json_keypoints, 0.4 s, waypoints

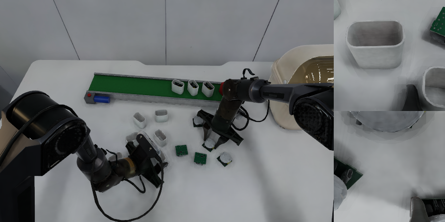R 330 -125 15, -21 18 -96, -70 -71 2, 38. L 264 57 17, 47 -59 -66, -79 -62 0, 47. Camera -13 33 677, 58 0 -82, -1 -100 0
{"right": {"points": [355.5, -147.3, 129.8, 350.0, -104.5, 14.2, 309.6, -145.7, 15.3]}, "left": {"points": [207.8, 128.4, 96.1, 237.3, 36.3, 17.4, 290.2, 77.9, 17.3]}}

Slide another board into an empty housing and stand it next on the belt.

{"right": {"points": [355.0, -147.1, 160.0, 336.9, -118.0, 44.5, 322.7, -132.2, 44.9]}, "left": {"points": [209.6, 128.5, 97.2, 255.1, 50.3, 17.6, 272.7, 63.9, 17.5]}}
